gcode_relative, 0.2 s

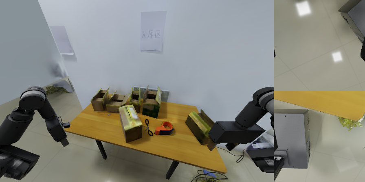R 363 -404 220, -2 2 -100, 1 -100 -2, 86. L 435 421 174, -6 0 -100, -67 -74 4, 86. Base. Head 0 32. Camera 143 1 679, 85 0 -53, 0 -100 0

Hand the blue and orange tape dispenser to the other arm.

M100 (base) 7.9 -6.6 0.5
